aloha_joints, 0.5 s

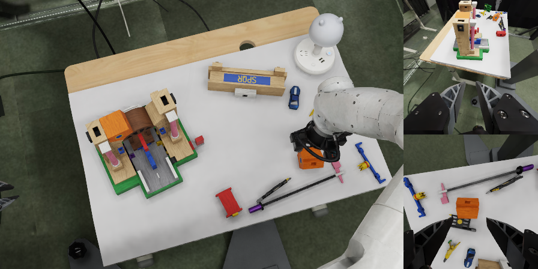R joints 9 -37 -67 -79 -43 -35 10, 343 -404 112, -8 1 -100, 14 99 0, 67. L joints 61 -19 -44 -78 -26 -1 -65, 389 327 222, 15 -61 -78, -97 -24 0, 21. Camera 83 -37 1230, 31 -8 -95, -26 -96 0
[1.063, -0.334, -0.770, -1.354, -0.462, -0.014, -1.136, 0.27, 0.150, -0.650, -1.167, -1.385, -0.751, -0.617, 0.179, 0.84]

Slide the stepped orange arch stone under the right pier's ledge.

[1.063, -0.334, -0.770, -1.354, -0.462, -0.014, -1.136, 0.28, 0.080, -0.672, -1.152, -1.327, -0.737, -0.594, 0.151, 0.85]
